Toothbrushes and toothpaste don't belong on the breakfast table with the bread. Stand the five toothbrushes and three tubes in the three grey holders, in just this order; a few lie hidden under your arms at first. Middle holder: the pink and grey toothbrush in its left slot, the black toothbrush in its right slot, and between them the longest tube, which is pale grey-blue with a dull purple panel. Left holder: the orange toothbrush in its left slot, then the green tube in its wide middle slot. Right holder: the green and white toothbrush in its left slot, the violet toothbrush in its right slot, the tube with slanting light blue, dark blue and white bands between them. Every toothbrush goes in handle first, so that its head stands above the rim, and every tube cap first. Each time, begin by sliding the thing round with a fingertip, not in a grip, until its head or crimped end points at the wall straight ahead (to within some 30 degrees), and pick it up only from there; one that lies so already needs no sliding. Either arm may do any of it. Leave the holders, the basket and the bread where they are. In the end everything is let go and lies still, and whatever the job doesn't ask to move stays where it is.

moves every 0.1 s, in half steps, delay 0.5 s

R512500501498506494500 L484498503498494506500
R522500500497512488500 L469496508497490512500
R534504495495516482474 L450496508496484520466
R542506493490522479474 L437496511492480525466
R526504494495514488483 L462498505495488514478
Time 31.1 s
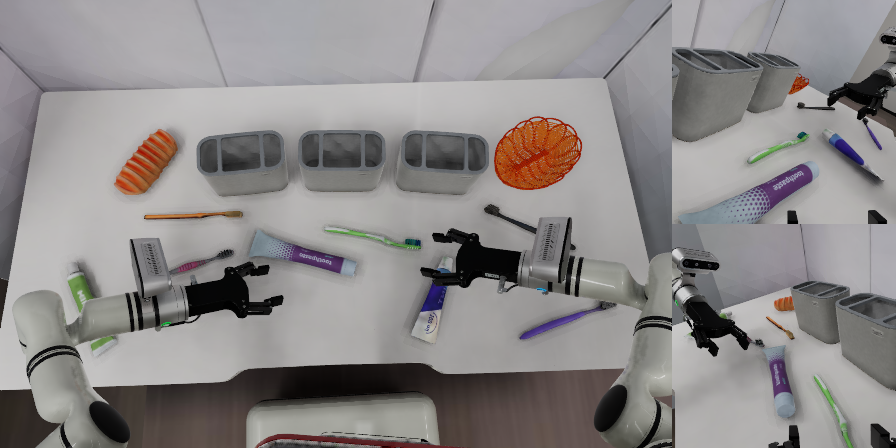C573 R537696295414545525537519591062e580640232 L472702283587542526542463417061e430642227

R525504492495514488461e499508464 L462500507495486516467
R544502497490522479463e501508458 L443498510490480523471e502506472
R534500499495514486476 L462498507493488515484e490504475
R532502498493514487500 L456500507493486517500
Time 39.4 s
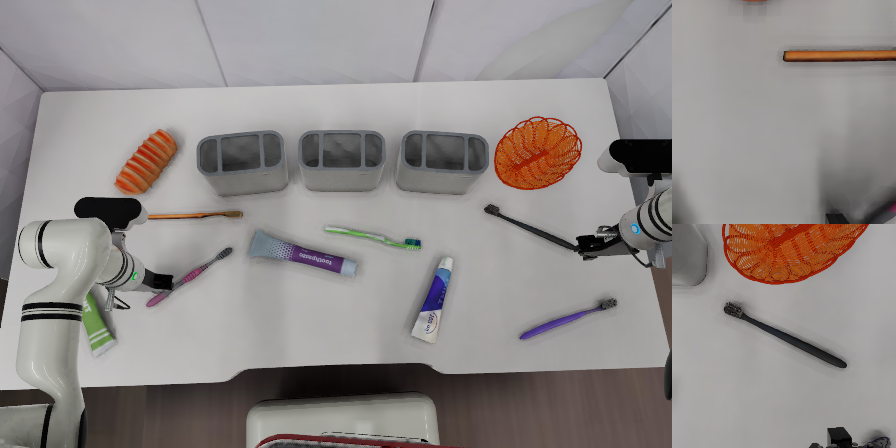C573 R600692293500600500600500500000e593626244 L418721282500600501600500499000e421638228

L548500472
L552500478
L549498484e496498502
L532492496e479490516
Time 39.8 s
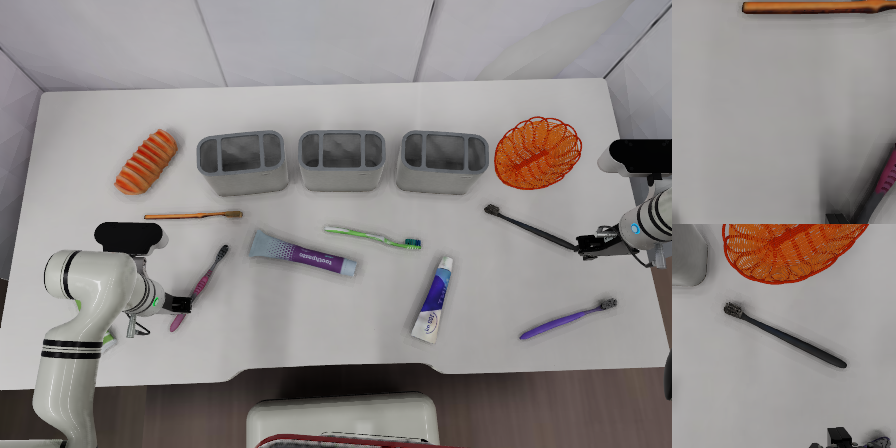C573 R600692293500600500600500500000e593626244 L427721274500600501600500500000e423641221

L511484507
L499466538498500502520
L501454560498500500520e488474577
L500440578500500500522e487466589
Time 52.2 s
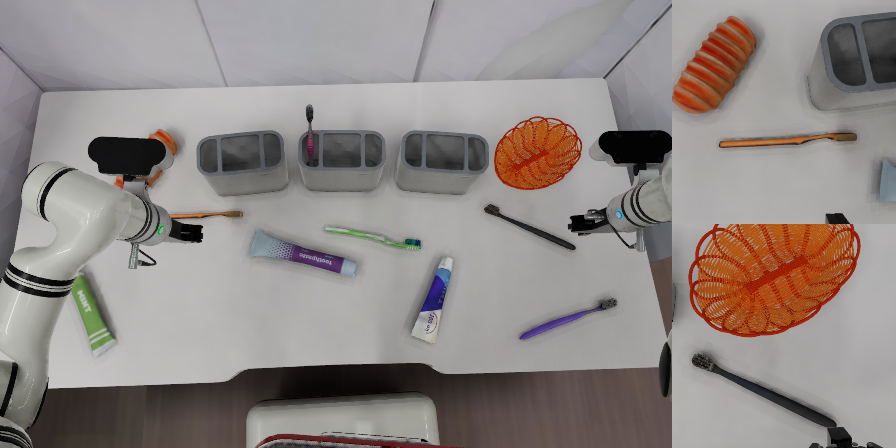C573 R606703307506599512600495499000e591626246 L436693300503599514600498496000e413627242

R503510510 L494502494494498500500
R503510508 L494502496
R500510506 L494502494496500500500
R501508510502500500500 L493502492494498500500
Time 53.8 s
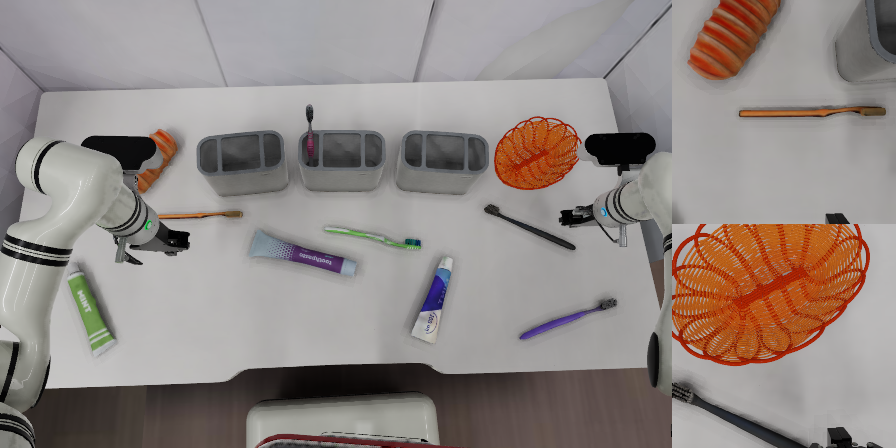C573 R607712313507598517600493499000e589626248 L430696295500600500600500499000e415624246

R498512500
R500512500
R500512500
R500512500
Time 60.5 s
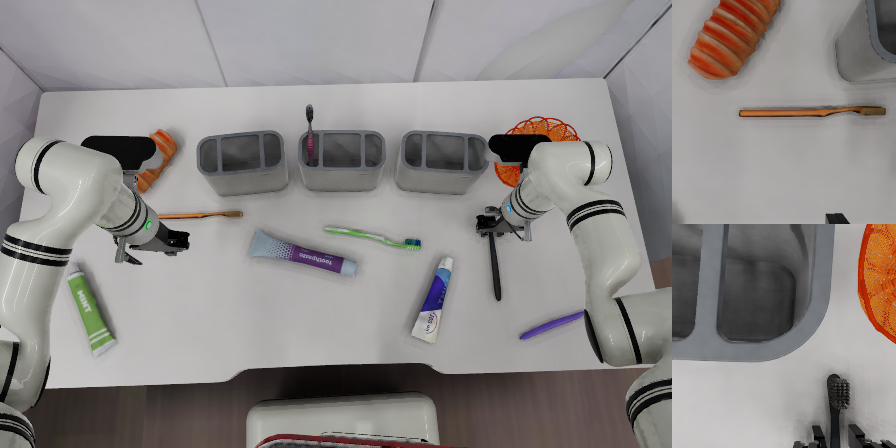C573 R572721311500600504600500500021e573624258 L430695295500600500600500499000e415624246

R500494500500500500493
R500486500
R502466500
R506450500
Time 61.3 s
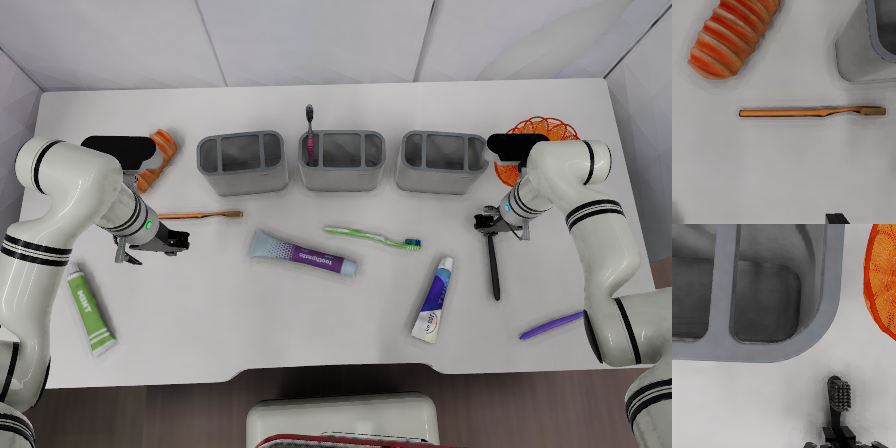C573 R571719311500600504600500500007e574624257 L430695295500600500600500499000e415624246

hold
hold
hold
hold
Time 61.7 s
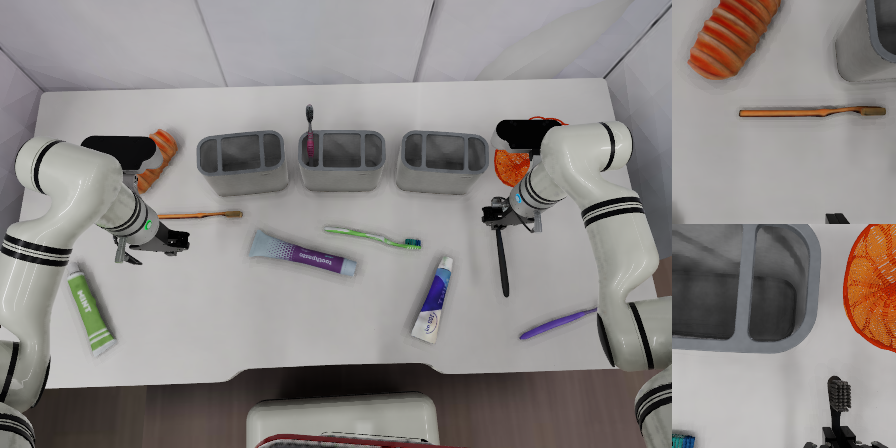C573 R571709311500600504600500501007e577624256 L430695295500600500600500499000e415624246

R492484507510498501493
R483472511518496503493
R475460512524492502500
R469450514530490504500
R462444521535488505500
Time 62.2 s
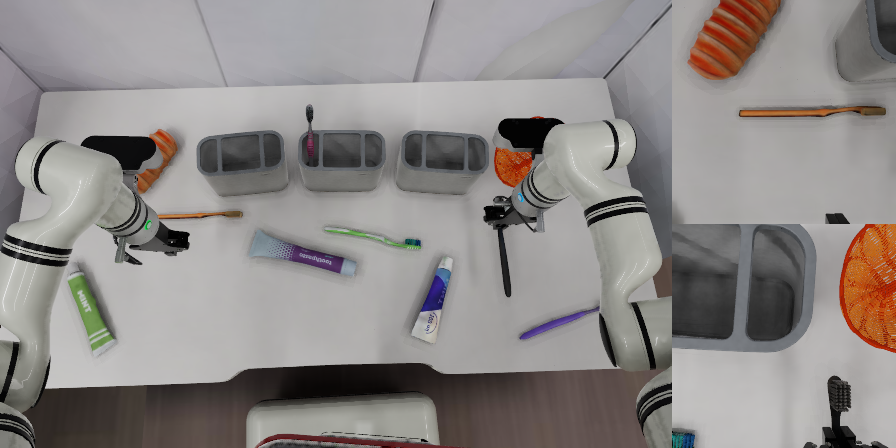C573 R572708311500600503600500501007e577625256 L430695295500600500600500499000e415624246

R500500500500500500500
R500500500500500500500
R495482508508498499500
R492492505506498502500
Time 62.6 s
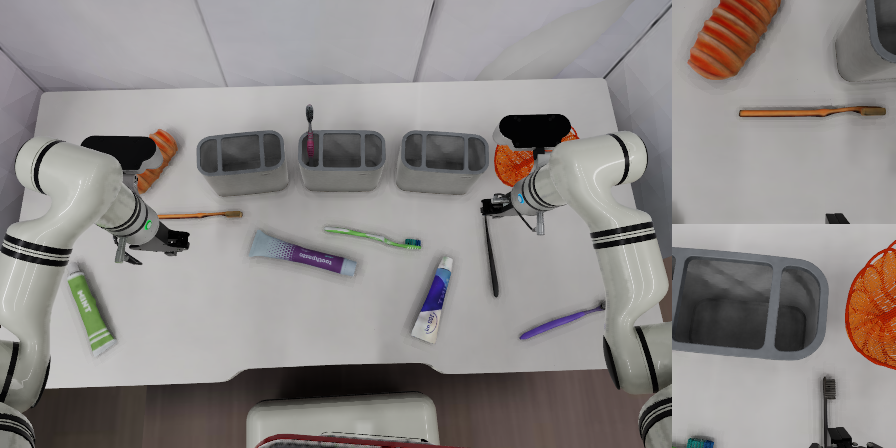C573 R567700315498598519600501505000e580629250 L430695295500600500600500499000e415624246

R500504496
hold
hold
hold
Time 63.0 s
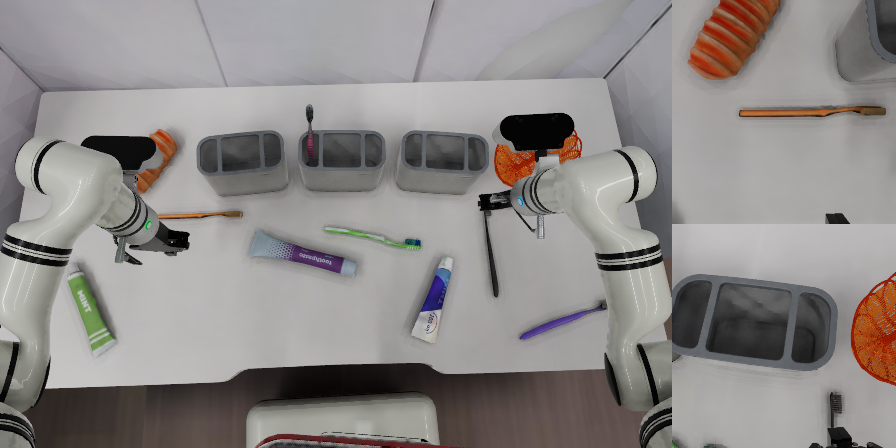C573 R565695317496596528600502508000e581632246 L430695295500600500600500499000e415624246

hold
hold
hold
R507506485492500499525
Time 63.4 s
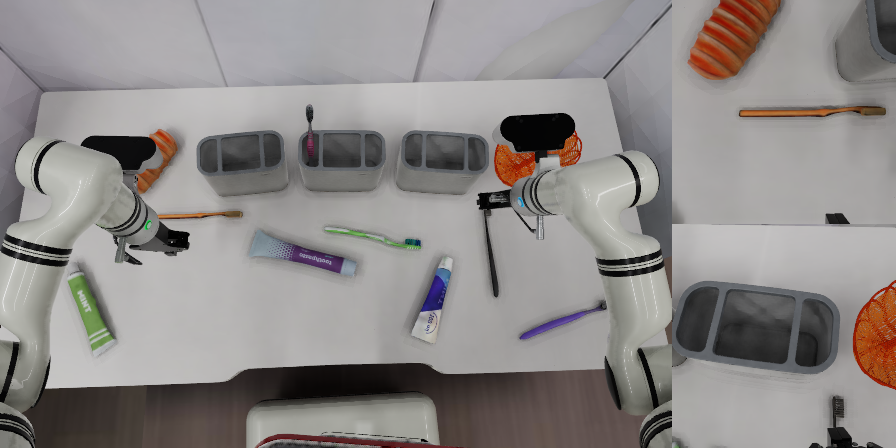C573 R565695317496596529600502508000e581632245 L430695295500600500600500499000e415624246

R512514473484502497525
R517528463476504496520
R517536463476504498500
R515534467480502498500
R509516483490502499500
R505514492492502499500
R505520490492502499500
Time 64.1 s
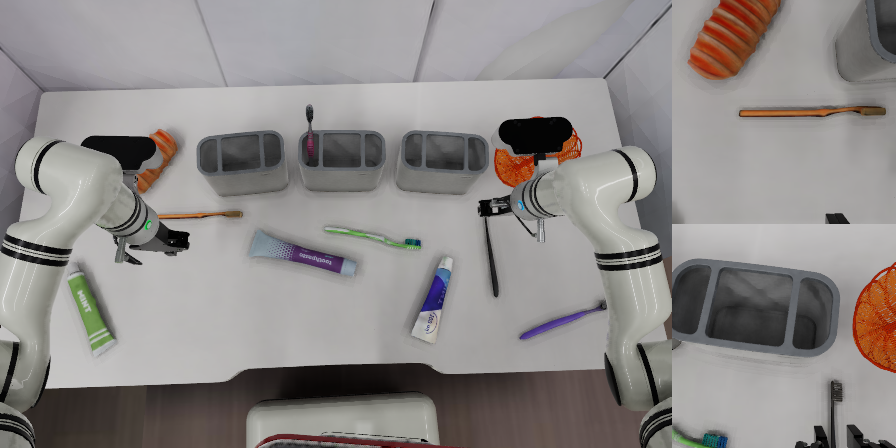C573 R566698313497598521600502507022e581631247 L430695295500600500600500499000e415624246

R505520490494502498500
R503518492494500500500
R504514494
R502508496498500500500
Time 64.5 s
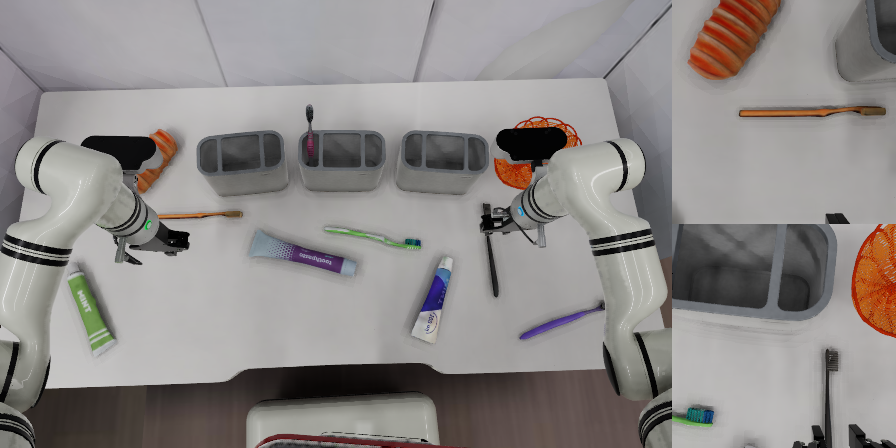C573 R569704307499600508600501505024e580630249 L430695295500600500600500499000e415624246

R502508496496502498500
R502510494
R500508498498500500500
R502510496496500500500
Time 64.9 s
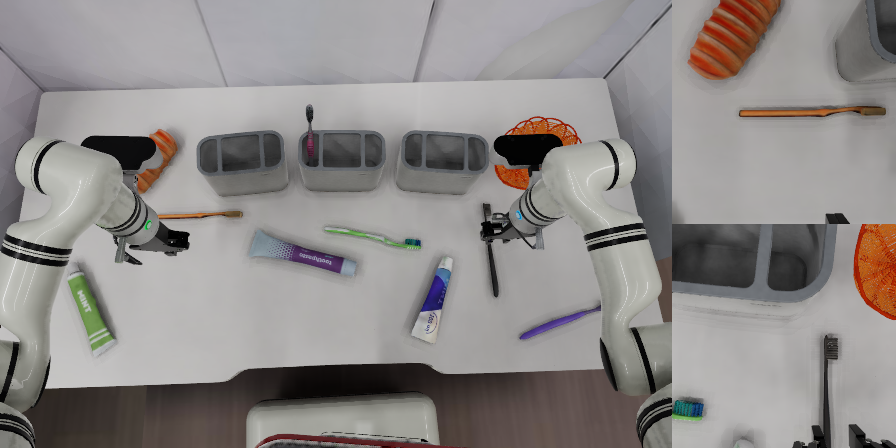C573 R570708304499600503600501504024e579629251 L430695295500600500600500499000e415624246

R502506498
hold
hold
hold
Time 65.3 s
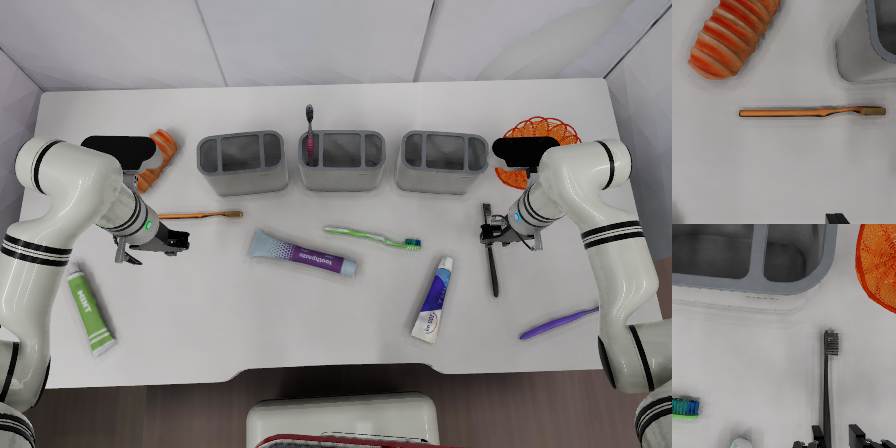C573 R570710303500600501600500504024e578629251 L430695295500600500600500499000e415624246

hold
R499506514502502500500
R500514526504502500500
R499524542508502501500
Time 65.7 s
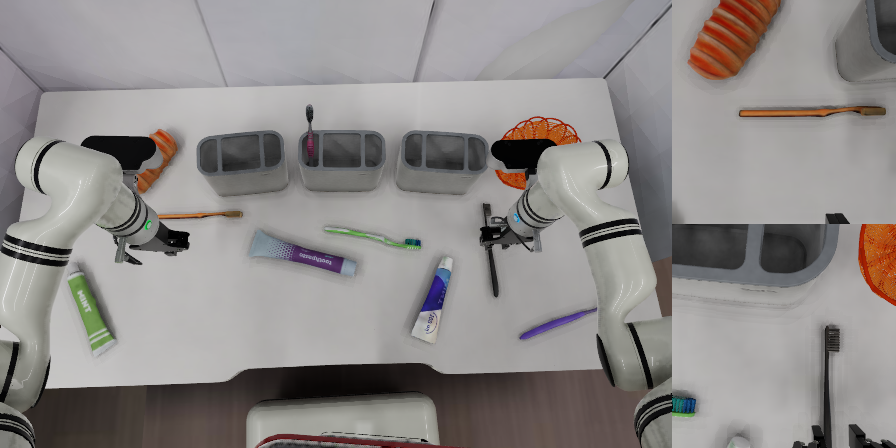C573 R570711303500600499600500504024e578628252 L430695295500600500600500499000e415624246

R498530550508502501500
R497530538506502500500
R494526529
R495522510
R494514504
R496510500502500502489
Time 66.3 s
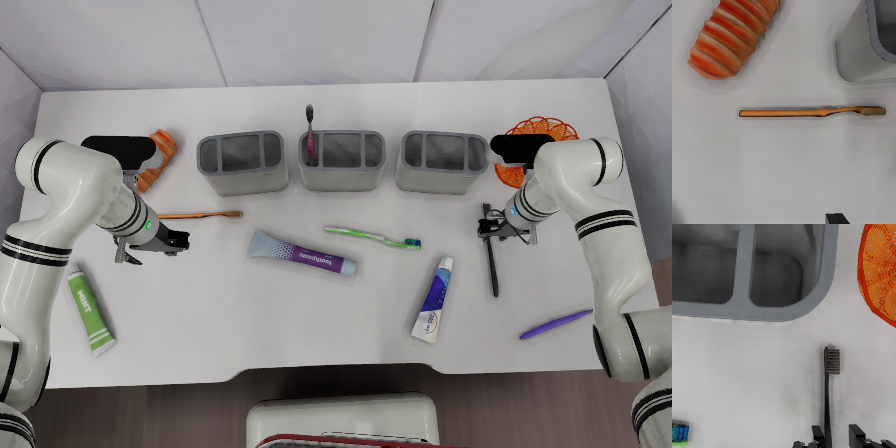C573 R571716309500600503600500502024e575626255 L430695295500600500600500499000e415624246

R496508500502500500489
R498510496500500500479
R502510496498500500485
R502506496498500500494
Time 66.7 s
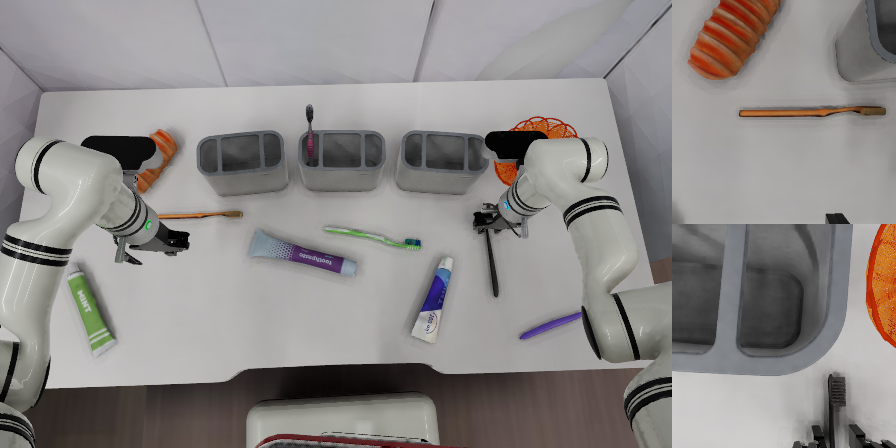C573 R571720313500600504600500502024e572623258 L430695295500600500600500499000e415624246

R502504498
R502496496
R502488496
R502468496
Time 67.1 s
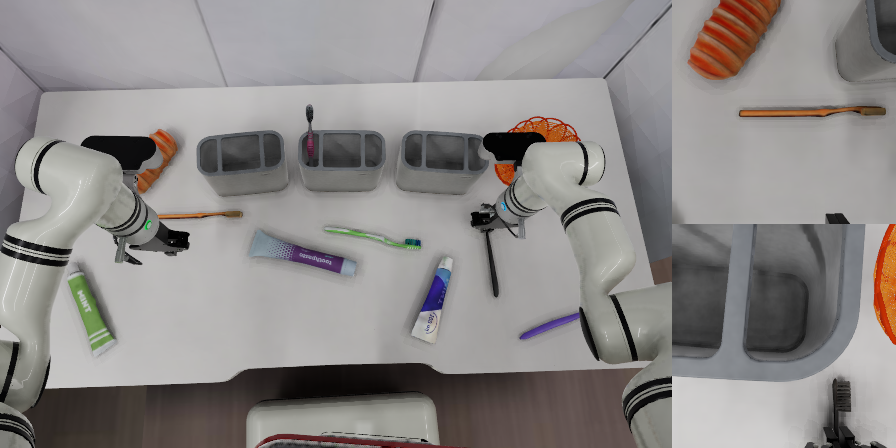C573 R570721314499600506600500502005e572623258 L430695295500600500600500499000e415624246

R504452498
R506446500
R506446496
R504468498
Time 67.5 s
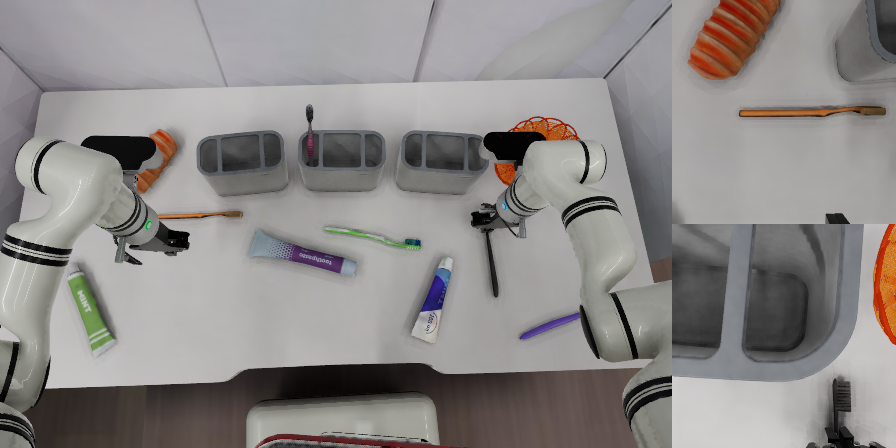C573 R570721313499600505600501502004e572623258 L430695295500600500600500499000e415624246

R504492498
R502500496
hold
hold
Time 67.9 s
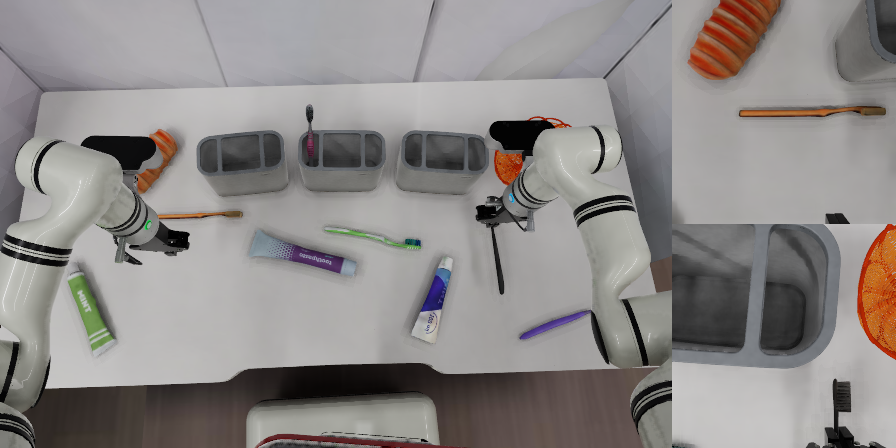C573 R570709313499600505600501502003e575624257 L430695295500600500600500499000e415624246

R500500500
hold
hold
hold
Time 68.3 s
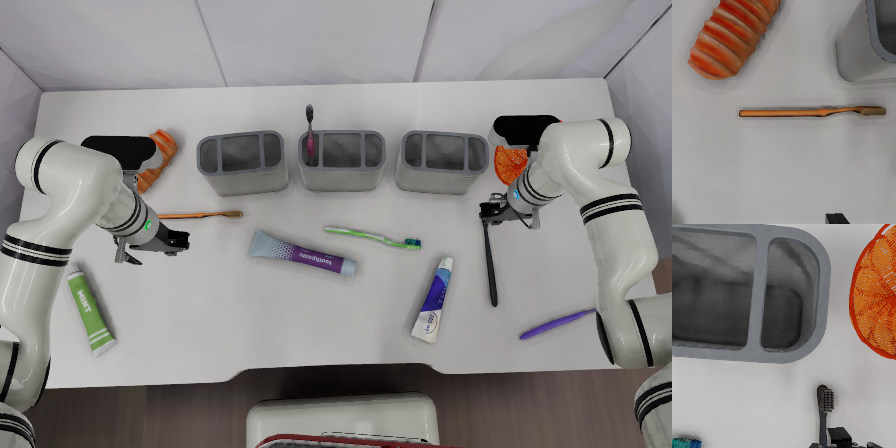C573 R570708313499600505600500502000e576624257 L430695295500600500600500499000e415624246

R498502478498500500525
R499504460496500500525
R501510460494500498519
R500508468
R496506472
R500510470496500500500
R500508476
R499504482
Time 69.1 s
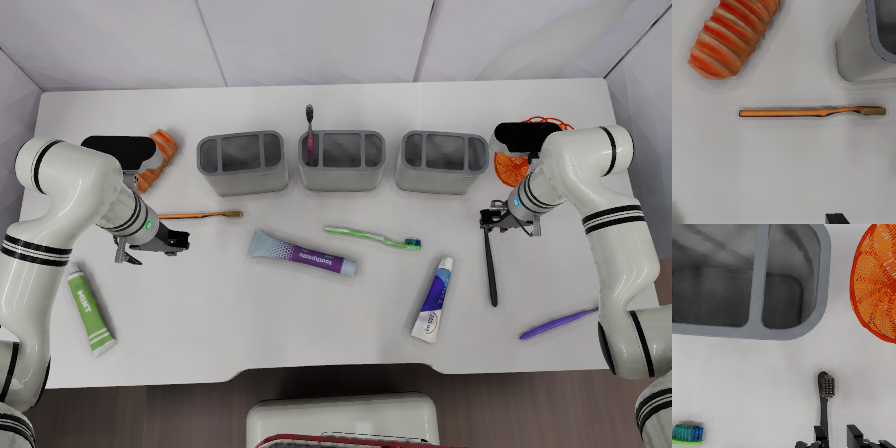C573 R570708309499600504600501501022e577626254 L430695295500600500600500499000e415624246

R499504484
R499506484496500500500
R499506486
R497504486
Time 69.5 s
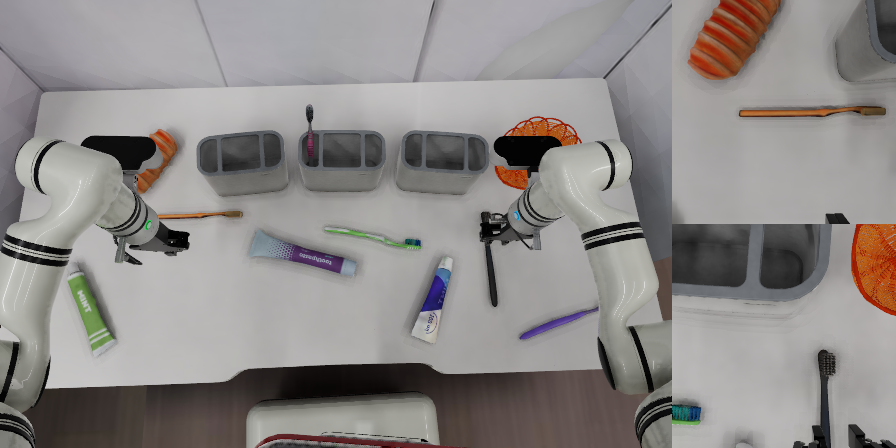C573 R570709304500600502600500501024e578629250 L430695295500600500600500499000e415624246

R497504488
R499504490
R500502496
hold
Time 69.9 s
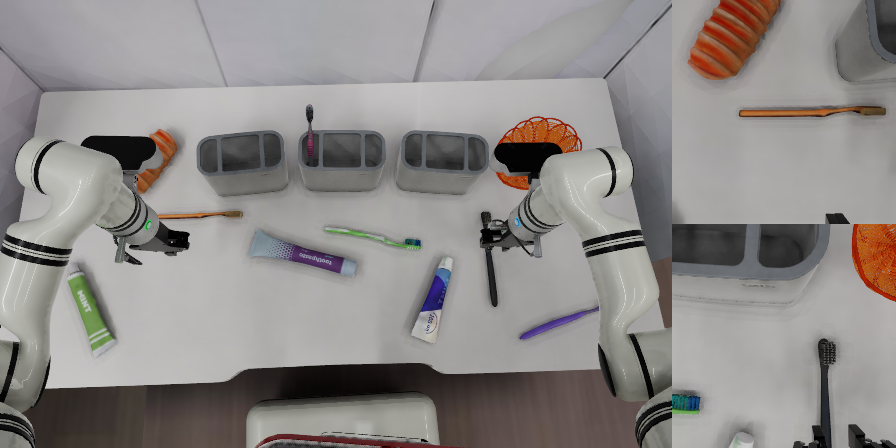C573 R570710301500600501600500501024e579631249 L430695295500600500600500499000e415624246

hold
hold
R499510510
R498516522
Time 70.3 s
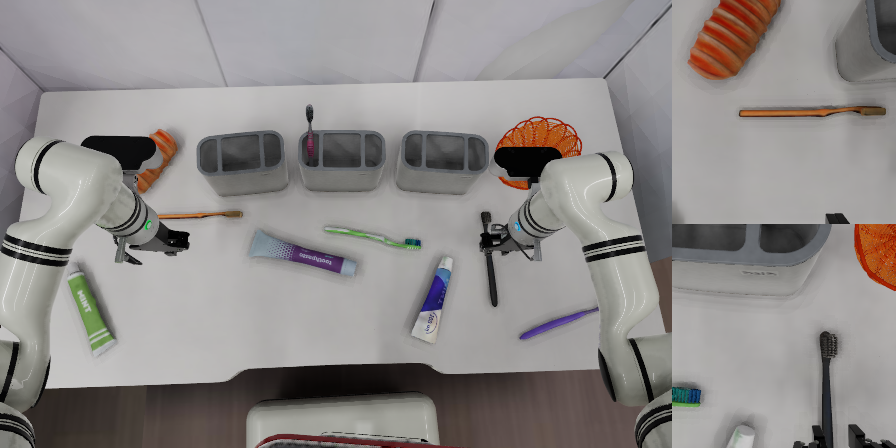C573 R569710300499600501600501501024e579631248 L430695295500600500600500499000e415624246

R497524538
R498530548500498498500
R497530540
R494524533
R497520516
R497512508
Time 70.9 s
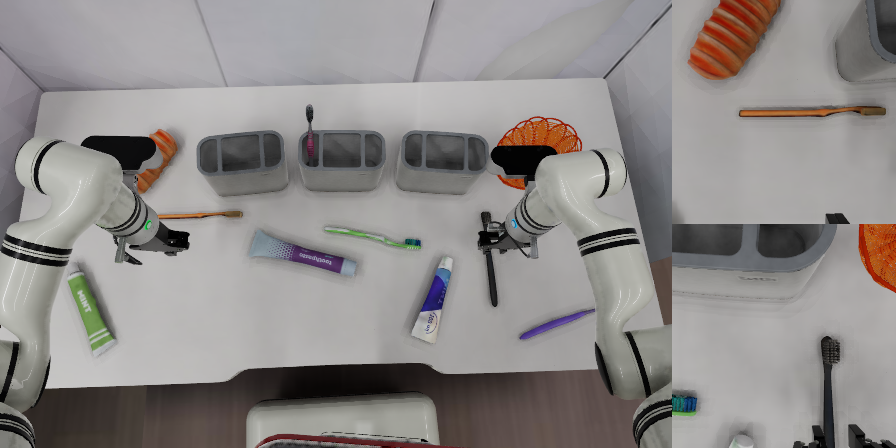C573 R569714303500600500600500501024e577629251 L430695295500600500600500499000e415624246

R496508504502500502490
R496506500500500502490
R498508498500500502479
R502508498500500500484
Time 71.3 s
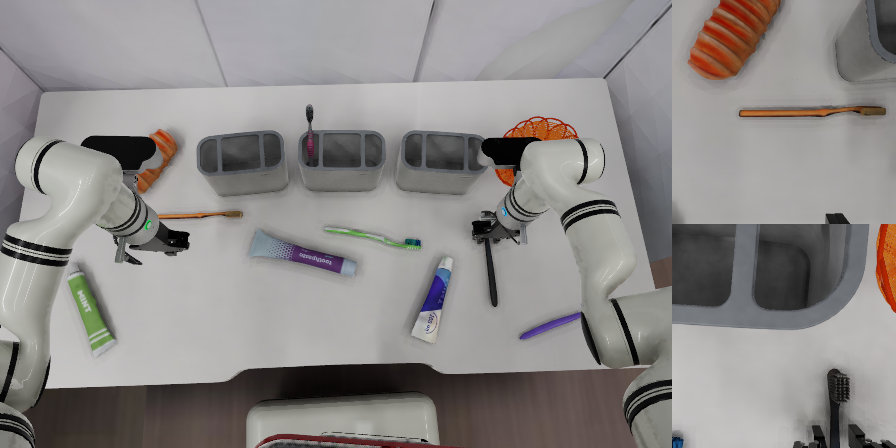C573 R569720308501600499600499502024e572624257 L430695295500600500600500499000e415624246

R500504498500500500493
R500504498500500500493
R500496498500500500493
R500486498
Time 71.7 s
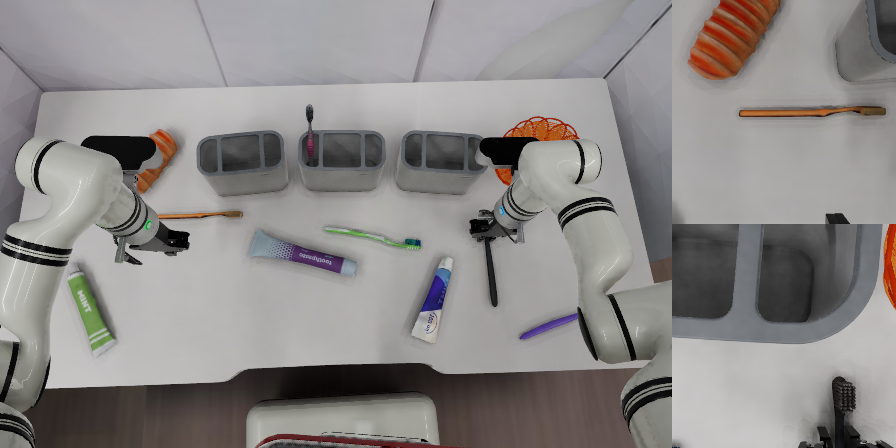C573 R569721309500600500600500502011e571623258 L430695295500600500600500499000e415624246

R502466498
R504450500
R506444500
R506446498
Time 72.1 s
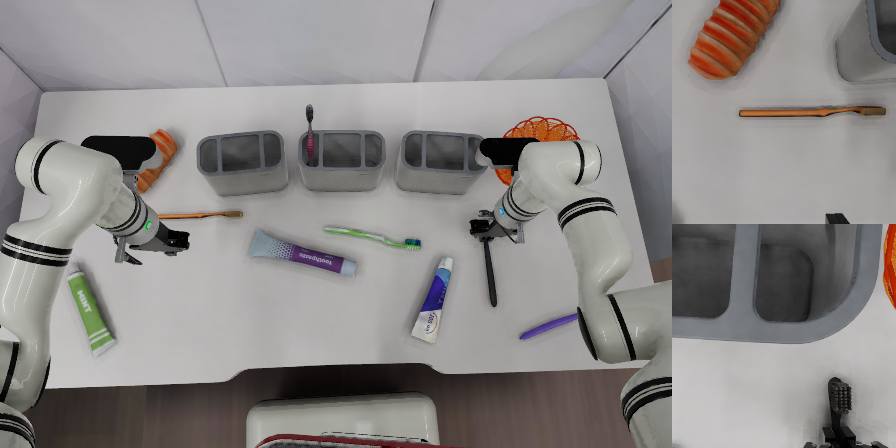C573 R569721309500600500600500502008e572624258 L430695295500600500600500499000e415624246

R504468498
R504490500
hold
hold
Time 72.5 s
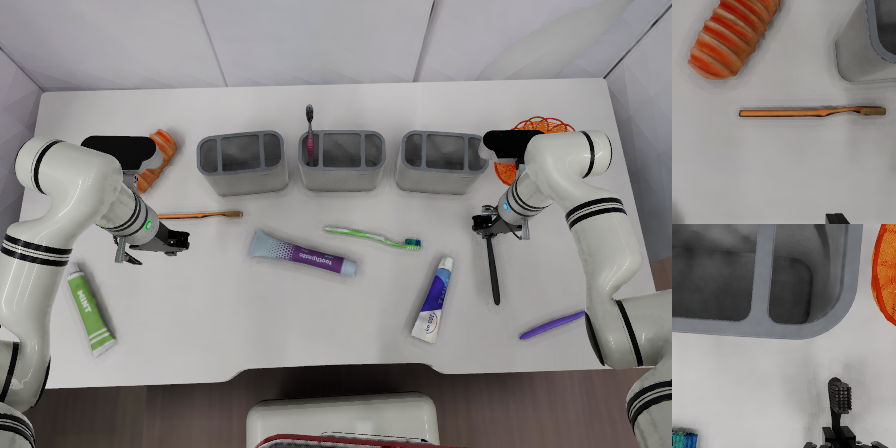C573 R568713309500600500600500502007e574624257 L430695295500600500600500499000e415624246

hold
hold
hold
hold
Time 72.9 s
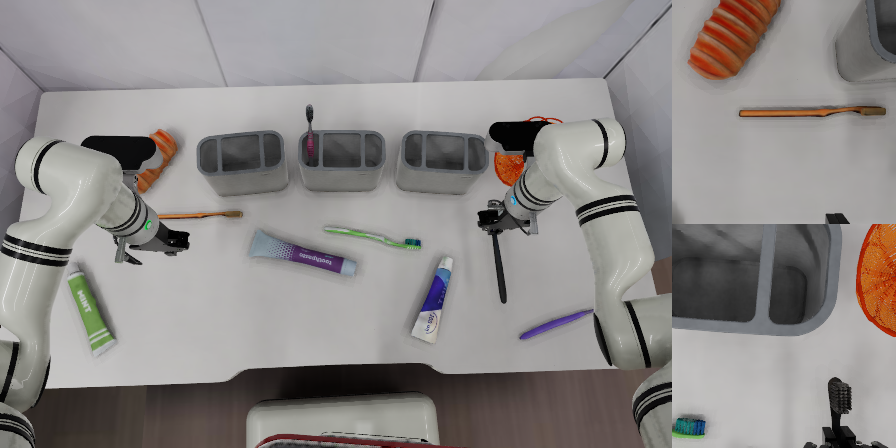C573 R569708309500600500600500502007e576625256 L430695295500600500600500499000e415624246

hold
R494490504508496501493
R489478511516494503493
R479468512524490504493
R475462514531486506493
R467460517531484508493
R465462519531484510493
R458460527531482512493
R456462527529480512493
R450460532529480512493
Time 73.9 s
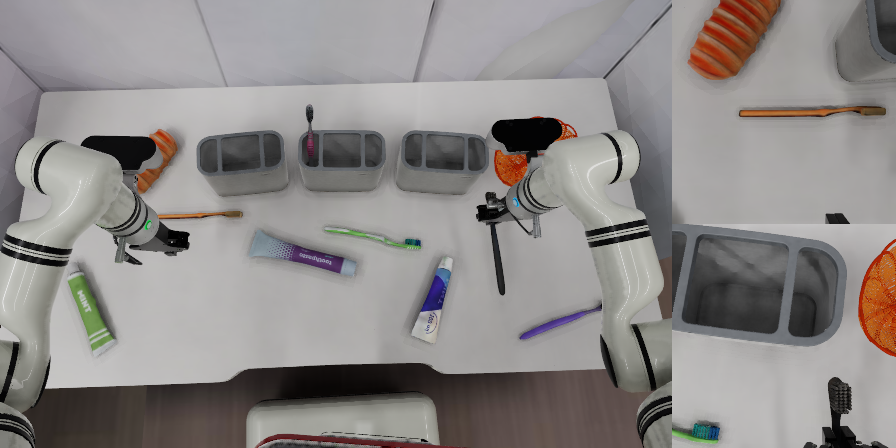C573 R565700313496598518599502510007e580630249 L430695295500600500600500499000e415624246

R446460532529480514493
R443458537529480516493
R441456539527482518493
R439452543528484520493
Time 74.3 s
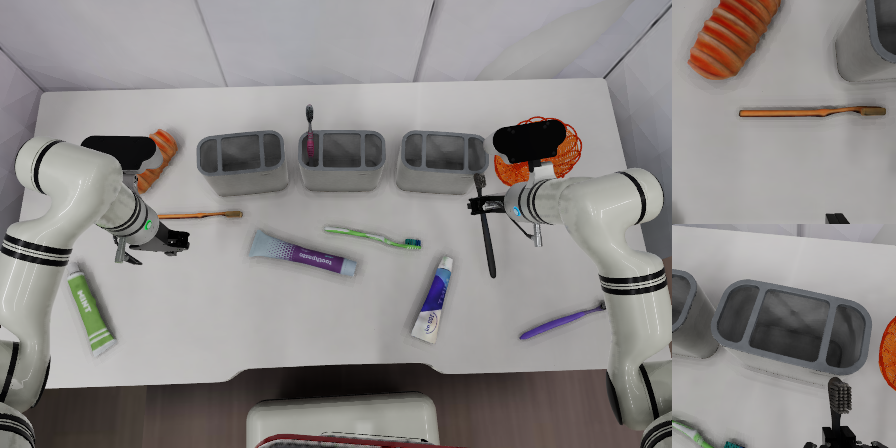C573 R557692319485591538597505524007e582635240 L430695295500600500600500499000e415624246

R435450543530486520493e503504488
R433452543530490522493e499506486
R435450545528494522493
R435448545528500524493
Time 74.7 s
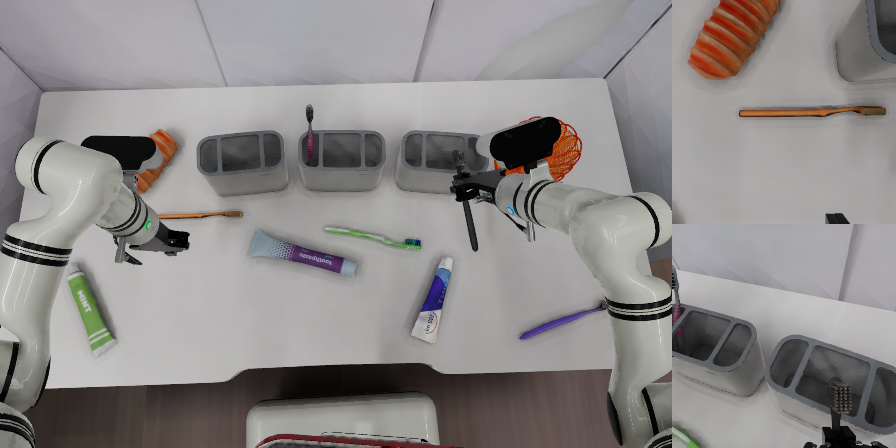C573 R548684325472581552592508538007e583638235 L430695295500600500600500499000e415624246

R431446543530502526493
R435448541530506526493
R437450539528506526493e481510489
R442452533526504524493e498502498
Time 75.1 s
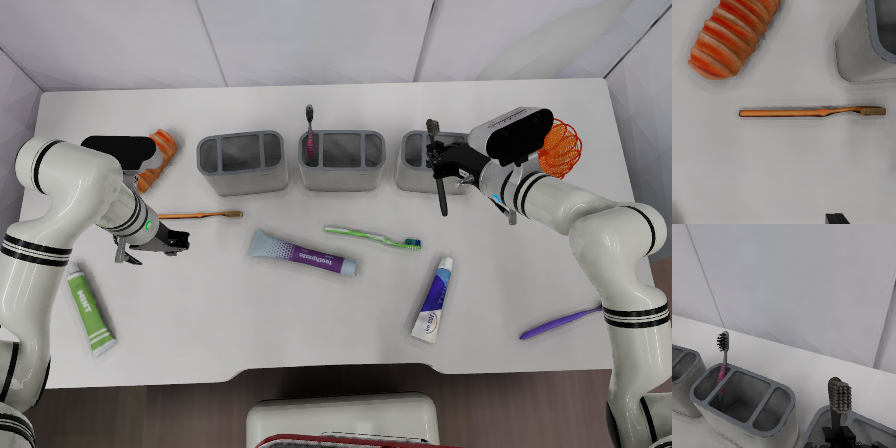C573 R534673336455561565587512549007e581639232 L430695295500600500600500499000e415624246

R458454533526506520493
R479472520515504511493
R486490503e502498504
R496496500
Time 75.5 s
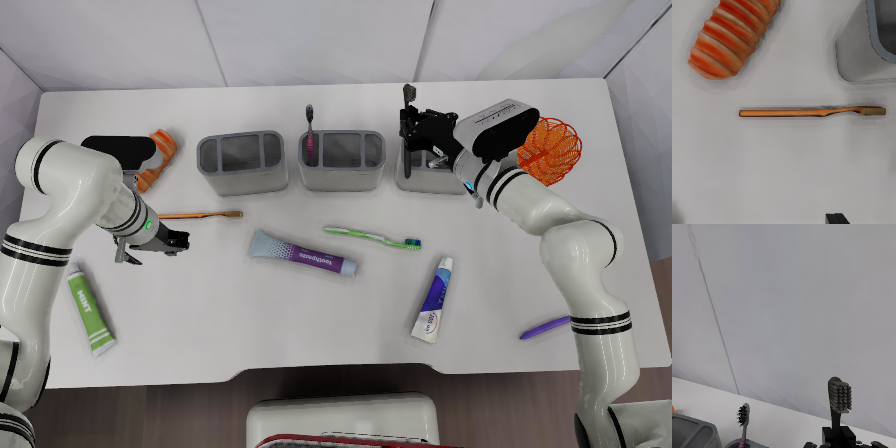C573 R520662345448537577585516550007e575642230 L430695295500600500600500499000e415624246

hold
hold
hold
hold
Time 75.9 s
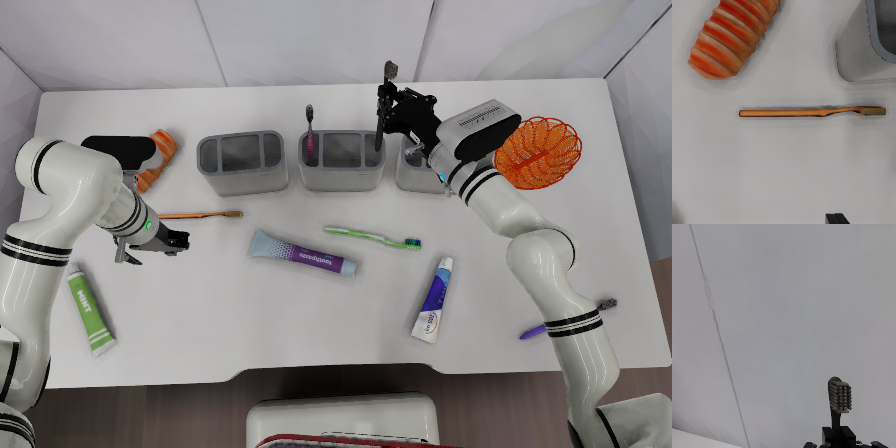C573 R515656349448524582585518549007e574642230 L430695295500600500600500499000e415624246

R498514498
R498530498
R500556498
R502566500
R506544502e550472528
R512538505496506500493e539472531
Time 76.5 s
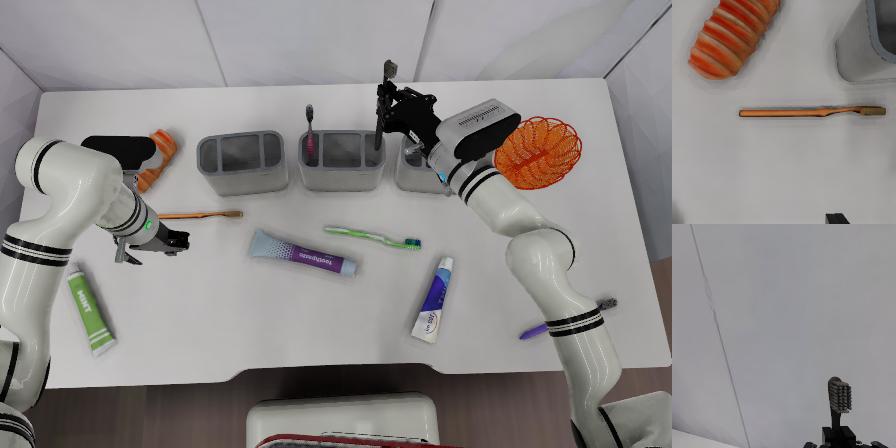C573 R515656349447523582585517550007e575642231 L430695295500600500600500499000e415624246

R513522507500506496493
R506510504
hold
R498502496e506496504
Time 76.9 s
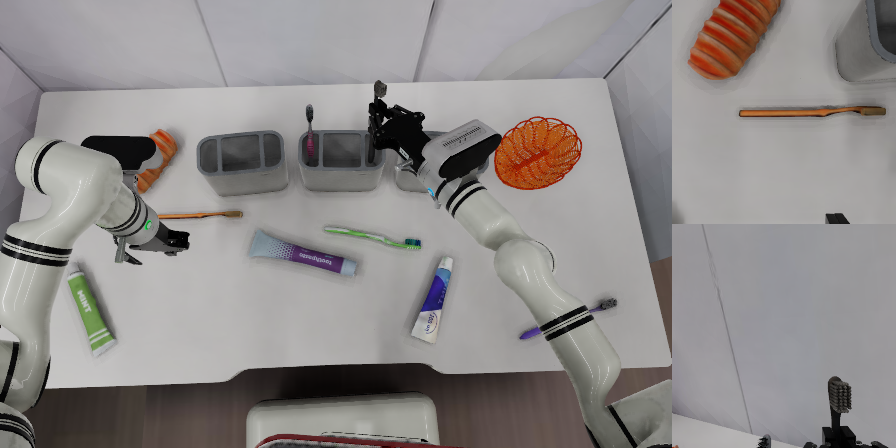C573 R513668347447524581584519550008e579640233 L430695295500600500600500499000e415624246

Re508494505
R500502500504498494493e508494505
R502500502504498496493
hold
